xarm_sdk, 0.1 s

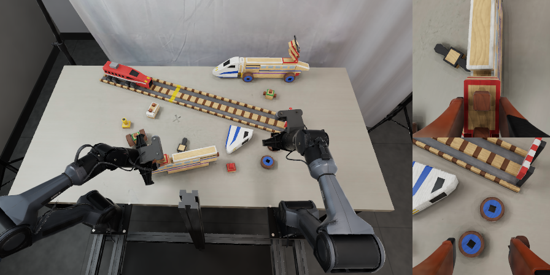R 228 -276 171, 50 5 -87, 11 -99 0, 51. L 165 136 129, 35 -43 -83, -93 -27 -25, 31. Camera -192 -49 903, 50 3 -86, 3 -100 -2
right.set_servo_cartesian([227.7, -276.0, 171.4, 179.8, -30.1, 6.5])
right.set_gripper_position(433)
left.set_servo_cartesian([165.2, 136.4, 129.1, -163.3, -29.4, -82.2])
left.set_gripper_position(260)

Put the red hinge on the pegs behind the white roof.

right.set_servo_cartesian([227.7, -276.0, 171.4, 179.8, -30.1, 6.7])
right.set_gripper_position(435)
left.set_servo_cartesian([170.3, 133.2, 128.6, -163.3, -29.9, -83.0])
left.set_gripper_position(145)
